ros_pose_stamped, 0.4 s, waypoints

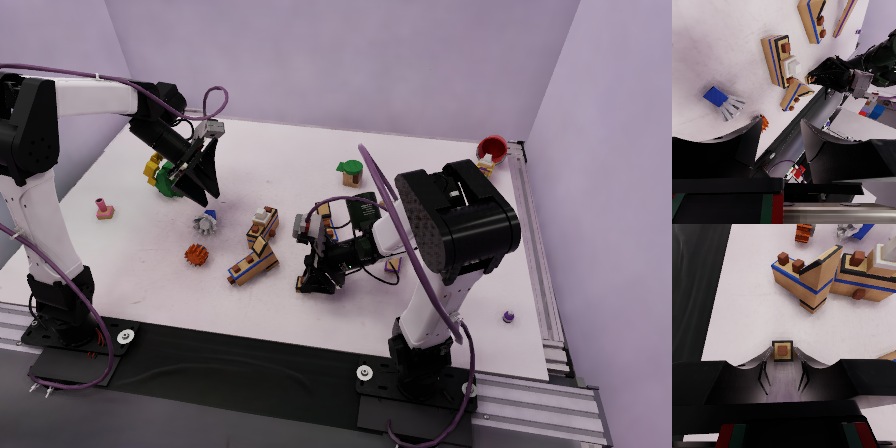R 176 -77 23, -5 87 -48, 100 6 1, 31. L 287 144 124, -2 -72 -69, -28 -66 70, 61. Camera -346 -219 727, 70 11 -71, 15 -99 0
right_pose: {position: {x: 0.1756, y: -0.0771, z: 0.0233}, orientation: {x: -0.589, y: -0.629, z: -0.351, w: 0.367}}
right_gripper: {position: 0.0306}
left_pose: {position: {x: 0.2874, y: 0.1438, z: 0.1244}, orientation: {x: 0.911, y: -0.132, z: 0.045, w: 0.388}}
left_gripper: {position: 0.0612}

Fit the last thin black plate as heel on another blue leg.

right_pose: {position: {x: 0.1761, y: -0.0771, z: 0.0235}, orientation: {x: -0.588, y: -0.629, z: -0.351, w: 0.367}}
right_gripper: {position: 0.0196}
left_pose: {position: {x: 0.3038, y: 0.1353, z: 0.1114}, orientation: {x: 0.868, y: -0.312, z: 0.176, w: 0.344}}
left_gripper: {position: 0.0616}
